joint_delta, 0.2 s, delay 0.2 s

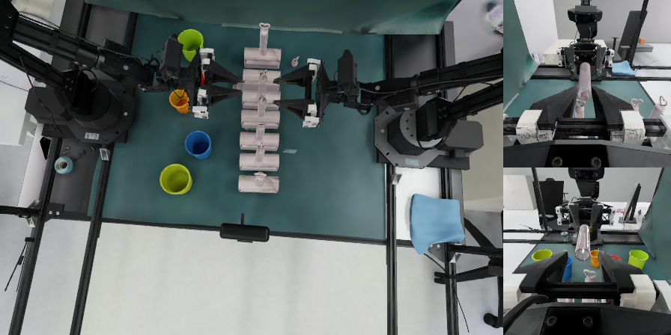R joints 0 -15 57 -1 -41 0, 0 -52 248, -1 100 -1, 100 1 1, 45. L joints 0 -15 54 -1 -38 0, -1 41 260, 0 -100 -2, -100 0 1, 19. Camera -315 -9 901, 20 1 -98, 8 -100 1

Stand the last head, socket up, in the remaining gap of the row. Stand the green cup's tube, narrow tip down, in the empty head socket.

R502508485506496495499 L500500500500500500481
